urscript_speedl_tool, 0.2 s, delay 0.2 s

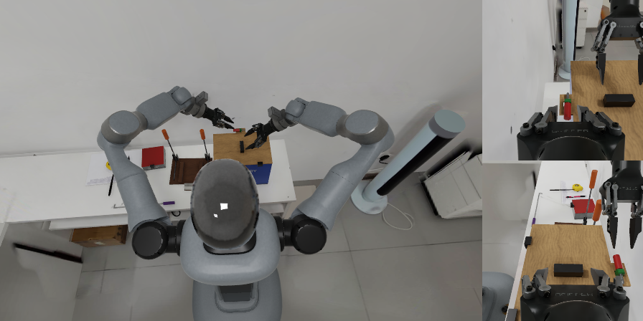R 22 1016 680, -71 71 -4, -7 -2 100, 71. L -44 1016 782, 74 67 6, 7 0 -100, 33. Camera 1323, 0 87 50, 100 0 0

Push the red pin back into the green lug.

speedl(in_tool([0.000, 0.000, 0.000, 0.00, 0.00, 0.00]), a=5) # right
rq_move(75) # right
speedl(in_tool([0.004, -0.004, 0.004, 0.02, 0.00, 0.02]), a=5) # left
rq_move(170) # left
